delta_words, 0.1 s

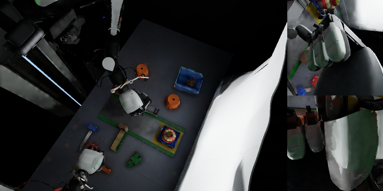R -242 833 2, -44 87 22, -44 0 -90, 22, tips 34 95 72, 35 48 77, 22 75 8, 38 73 -4, 53 71 -16. L -4 741 254, 21 97 7, 31 0 -95, 28, tips 27 -100 79, 26 -46 81, 19 -74 16, 35 -73 4, 52 -73 -8. Camera 850, 0 93 37, 100 0 0

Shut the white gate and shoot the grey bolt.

R right 0 open 6t500500500i500500500 L right 9 up 5 away 3 ccw 1 tipright 2 close 2t500501500i500500500
